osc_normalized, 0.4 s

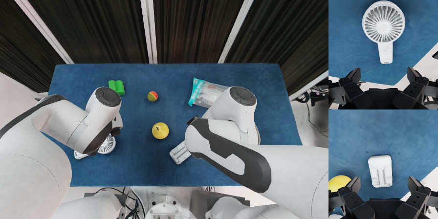R 269 -110 113, -16 20 -97, -82 -58 1, 85. L 252 320 121, -20 48 -86, -93 -38 1, 85. Camera 112 7 857, 36 2 -93, 4 -100 -1

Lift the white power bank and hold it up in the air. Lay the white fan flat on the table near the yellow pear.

[-0.024, 0.060, -0.078, 0.029, 0.002, 0.067, -1.00, -0.035, 0.035, -0.082, 0.060, 0.013, 0.042, -1.00]
